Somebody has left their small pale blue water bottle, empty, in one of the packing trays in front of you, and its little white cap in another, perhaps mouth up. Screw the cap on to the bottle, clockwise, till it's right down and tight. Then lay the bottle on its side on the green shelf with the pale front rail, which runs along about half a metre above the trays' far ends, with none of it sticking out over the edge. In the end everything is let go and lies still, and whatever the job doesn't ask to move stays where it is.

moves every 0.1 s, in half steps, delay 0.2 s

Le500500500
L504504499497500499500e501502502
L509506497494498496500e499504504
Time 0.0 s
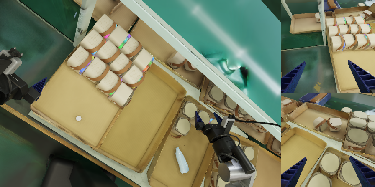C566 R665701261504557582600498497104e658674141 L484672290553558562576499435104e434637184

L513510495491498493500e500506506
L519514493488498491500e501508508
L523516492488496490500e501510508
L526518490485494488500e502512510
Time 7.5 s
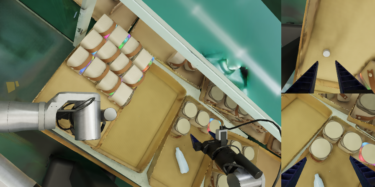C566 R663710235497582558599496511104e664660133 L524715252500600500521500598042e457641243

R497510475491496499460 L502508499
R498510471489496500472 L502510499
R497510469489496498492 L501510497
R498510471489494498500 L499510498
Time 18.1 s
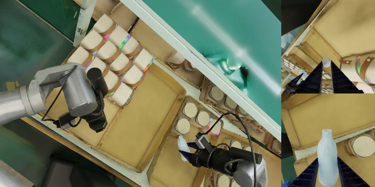C566 R633706221462590522576516563043e672650146 L542696249537588471477539589020e454638241

R477482513503492503490 L516484498494492496500
R478482514505492502490 L518482498494492494500
R481486511505492502490 L516486498495494493500
R479486512503492503490 L515486499495494493500
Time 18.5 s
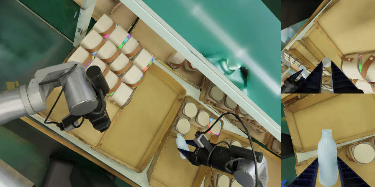C566 R630703224460589523572515568043e673650149 L545693249542586470473543586020e454638242

R477486513503490501490 L516484498494492494500
R477486513504490501490 L516484498494492494500
R476486511504490501490 L518484498494492494500
R474484511504490501490 L518484498494492494500
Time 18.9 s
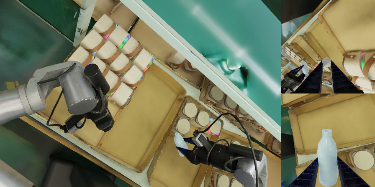C566 R625700227457587523567514572043e673651153 L548690249547583469470548582020e454638241

R477484513504490501490 L516484498494492494500
R480488509503492501490 L514486497494494496500
R479488507502490499490 L515486499494494496500
R476488511504490499490 L516484498494492494500
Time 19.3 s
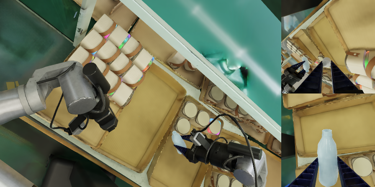C566 R621697229455587523563512577043e673651158 L551688248551580468467553578020e454639241

R474488511504490499490 L518482498494492494500
R474488511504488499490 L516484496494492494500
R474488511503488497490 L518482496495492493500
R476488511503488497490e501488532 L516484496494492494500
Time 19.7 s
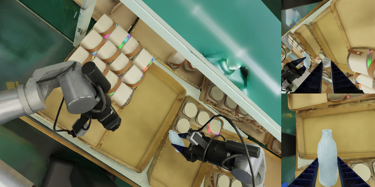C566 R616695231454586521557510582043e673651163 L554685248556576467464558573020e454639241

R482490509504492499490e502486523 L512486498496494495500
R482490509504492499490 L512488498496494495500
R478488510503490497490 L516486496494494496500
R474486511503488497490 L516484496494492496500
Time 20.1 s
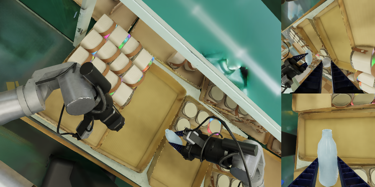C566 R612693233454587520551507586043e673650169 L557682248560573468462562569020e454639241

R474488511503488497490 L518482496494492494500
R474488511503488497490 L515482495494494494500
R477488513503490497490e496482531 L516484496494494494500
R483490511504492499490e499478522 L514486497496494495500
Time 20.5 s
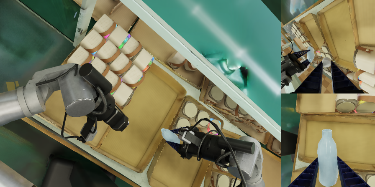C566 R606690235454587518544505590043e672649175 L560679247564570468460566564020e454639241

R482490509504492499490 L513486495494494496500
R478490510501492497490 L516484496494492494500
R476488511501492497490 L518482496494492494500
R479488512503492497490 L515484495494494494500
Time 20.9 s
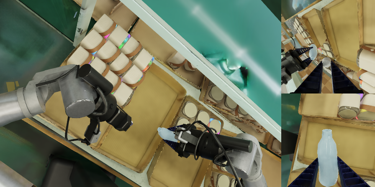C566 R602688237454587517538502592043e671647181 L563677247568566469459570559020e454639240

R483490511503494497490e496482523 L514484497496494495500
R482490509502494499490e498478518 L513486495496494495500
R486490507502494499490 L511488496496496495500
R489494506 L508492497
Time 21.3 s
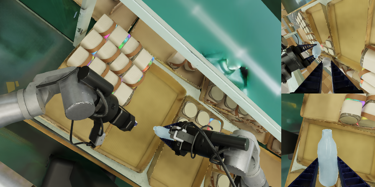C566 R598686238455588516533500594043e669646187 L566674247573562470459574553020e453640240

R489494504 L508490497497496497500
R491494505 L510488498496494495500
R491492505502498499490 L509490497497496497500
R491494505e498484511 L508490497497496497500
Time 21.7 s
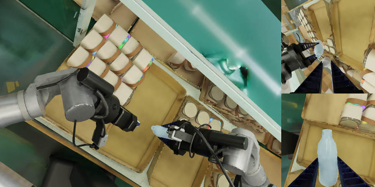C566 R595685239454588515531499595043e668644189 L568672247575560471459576550020e453640240

R491494505e500482511 L508490497
R493494505 L508492497497498499500
R493494505499498498490 L508492497497496497500
R491494503 L507494495
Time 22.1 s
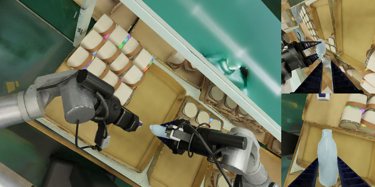C566 R593684240455588516530499595043e668642191 L569671247577558472458578547020e453640240

R492494503 L505494496499498498500
R492496503 L506492500499498496500
R492496503 L508492499499496496500
R492494503e500486506 L508492497
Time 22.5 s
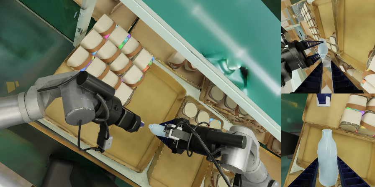C566 R592683241455588515529499596043e667641193 L570670246578556472459579544020e453640240

R493494505502498499490e500484506 L505492496497498499500
R493494505 L506492498497498499500
R495496504 L506494498
R497498503 L503496497
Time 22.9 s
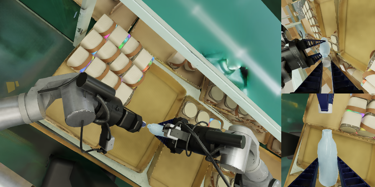C566 R590682241455588515528498596043e666640195 L572668246580554474459581542020e453640240

hold
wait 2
L508502497499500498500
L512504498
L513506495
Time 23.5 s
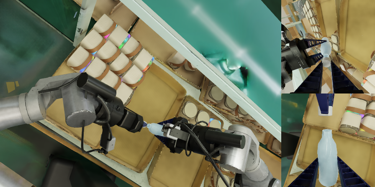C566 R590681242455588515528498596043e666639195 L572668246580554474459581541020e453640240

L511504496499500498500
L509504497
L508504497
L508504497
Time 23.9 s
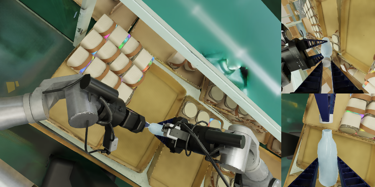C566 R590681242455588515528498596043e666639195 L575668246581553474459582541020e454641241

L508504497
L509504497
L508502497
L508504497
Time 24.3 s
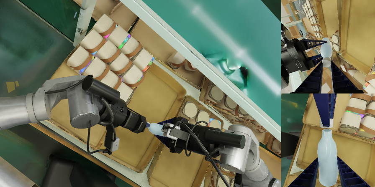C566 R590681242455588515528498596043e666639195 L576670245581553474460582541020e455642242

L508504497
L507504495
L509504495
L509504495
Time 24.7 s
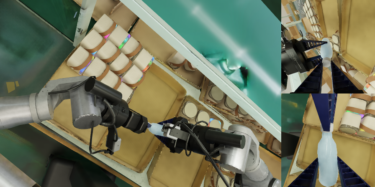C566 R590681242455588515528498596043e666639195 L577670245581553474460582541020e456643242

L507504495
L505502496
R497498499 L505500496
R496496501 L503498497
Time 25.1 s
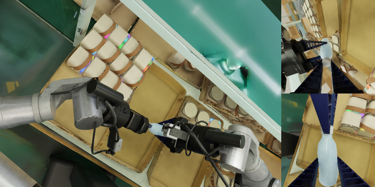C566 R590682242456588515528498596043e666639195 L579671245581553474459582541020e457643243

R496496501 L503498497
R496496499 L503498497
R496496499
R496496499
R496496499
R496496499
R496496499
R496496499
R496496499
R496496499
R496496499 L503500497484490504490
R496496499 L503500497469480507490
R494496500 L501500497481488505490
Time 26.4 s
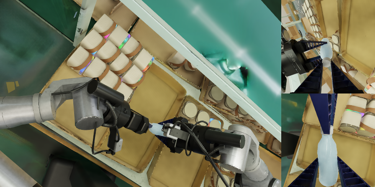C566 R590682242456589515529498596043e666639195 L579671245581553474459582541020e457643243

R494496500
R494496500
R494496500
R494496500
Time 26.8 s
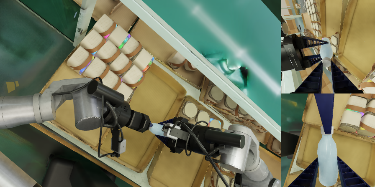C566 R590682242456589515529498596043e666639195 L579671245581553474453585526020e457643243

R494496500
R494496500
R494496500
R494496500
R494496500
R494496500
R494496500
R494496500
R494496500 L501500496528518490490
R494496500 L501500496557538481490
R494496500 L502500495565544479490
R494496502 L501500497565542479490
R496496501 L502500499565542479490
L501498497565542479490
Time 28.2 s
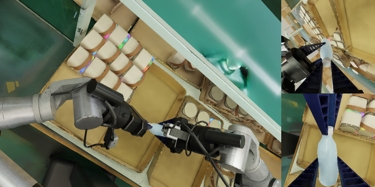C566 R590682241456588515529498596043e666639195 L579671245581553474476570568020e458647243

L501498497563542479490
L501500497565542479490
L502500499536524487490
L500500500505506496490
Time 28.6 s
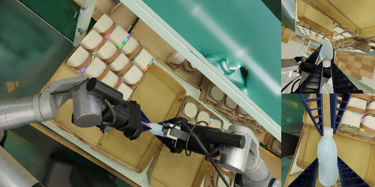C566 R590681242455588515528498596043e666639195 L579671244581553475511529595020e460652242

hold
hold
hold
hold
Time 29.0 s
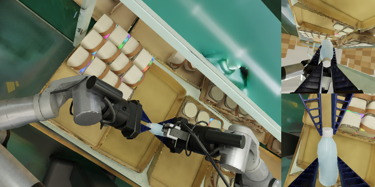C566 R590681242455588515528498596043e666639195 L579671244581552474518519596020e461654242

L501502497531520491490
L501502497561540480490
L499500498568544477490
L500500500568544477490
L500500500568546477490
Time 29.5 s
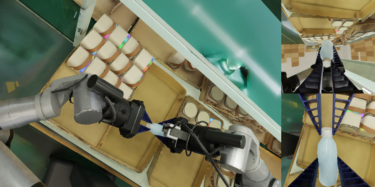C566 R590681242455588515528498596043e666639195 L579671244581552474537488592020e462656242

L502500499568544477490
L502500499571544479490
L500500500571546479490
L500500500540526488490
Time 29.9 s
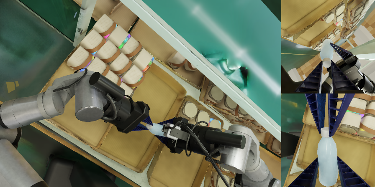C566 R590681242455588515528498596043e666639195 L579671244581552474557440556021e465660242

L500500500508506497490
hold
hold
hold
